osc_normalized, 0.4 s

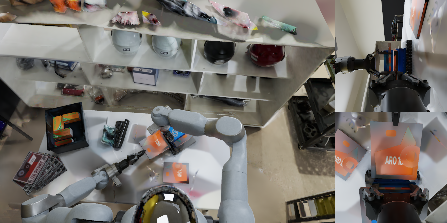R 509 13 96, 8 -10 -99, 78 62 0, 86. L 413 134 86, 61 -79 0, 1 1 -100, 6. Camera -7 -1 1294, 50 1 -87, 5 -100 1

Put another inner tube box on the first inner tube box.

[-0.062, 0.073, 0.051, 0.000, 0.000, 0.000, -0.67, -0.283, -0.080, -0.013, 0.073, 0.034, -0.246, 1.00]
